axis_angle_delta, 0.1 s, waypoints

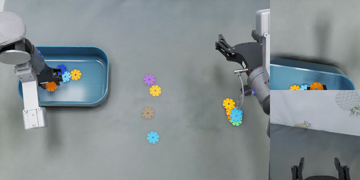R 469 -208 176, 82 14 -56, 16 -99 -1, 70. L 383 256 53, -1 0 -100, -21 98 0, 30. Camera 147 -3 864, 27 4 -96, 4 -100 -3

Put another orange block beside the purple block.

left position: 0.2 0.0 3.3; rotation: -0.38 -0.91 0.20 0.9; gripper: 2.5
